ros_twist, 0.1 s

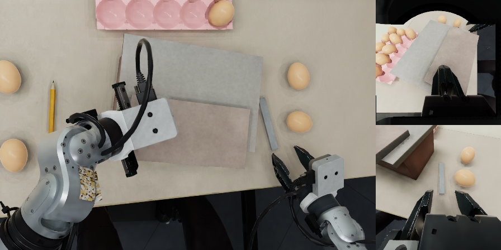R 256 -195 38, 73 21 -65, 28 -96 0, 44. L 319 62 111, 24 -74 -62, -95 -32 1, 0. Camera 305 200 699, 1 -30 -95, 0 -95 30

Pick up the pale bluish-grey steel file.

right_twist: {linear: {x: 0.003, y: -0.006, z: -0.012}, angular: {x: 0.00, y: 0.00, z: 0.00}}
right_gripper: {position: 0.042}
left_twist: {linear: {x: 0.001, y: -0.001, z: -0.010}, angular: {x: 0.00, y: 0.00, z: 0.00}}
left_gripper: {position: 0.000}
